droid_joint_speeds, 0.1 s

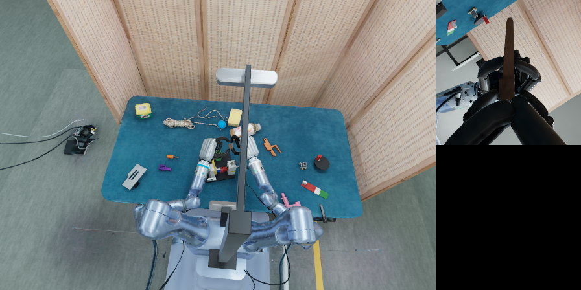R joints 6 -127 52 -92 -118 24 -16, 422 -3 232, 9 94 -34, 81 13 58, 12, tips -28 100 105, -50 111 130, -52 87 95, -55 85 65, -70 83 53. L joints -14 -124 -33 -92 -81 -60 193, 397 10 266, 22 -97 -6, 83 15 54, 29, tips 21 99 116, 44 119 138, 38 76 82, 48 74 63, 62 70 51. Camera -155 32 1297, 47 2 -88, 8 -100 2

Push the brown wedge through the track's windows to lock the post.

[0.00, 0.00, 0.00, 0.00, 0.00, 0.00, 0.00, 1.00, 0.000, 0.000, 0.000, 0.000, 0.000, 0.000, 0.000, 0.000, 0.000, 0.000, 0.000, 0.000, 0.000, 0.000, 0.000, -0.05, -0.09, -0.01, 0.08, 0.01, -0.01, 0.03, 0.64, 0.000, 0.000, 0.000, 0.000, 0.000, 0.000, 0.000, 0.000, 0.000, 0.000, 0.000, 0.000, 0.000, 0.000, 0.000]
